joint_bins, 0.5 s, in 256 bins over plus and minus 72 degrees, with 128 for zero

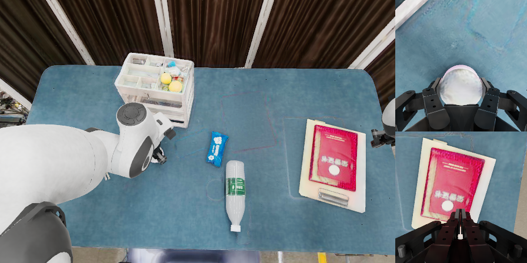R joints -42 14 16 -119 -5 132 -72, 517 -513 189, 0 0 -100, 7 -100 0, 1. L joints -8 21 -1 -140 1 162 -14, 473 172 25, 0 0 -100, -66 -75 0, 56. Camera 237 -5 864, 37 3 -93, 9 -100 0

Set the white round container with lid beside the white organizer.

128 128 128 128 128 128 128 3 128 127 128 128 128 127 128 230
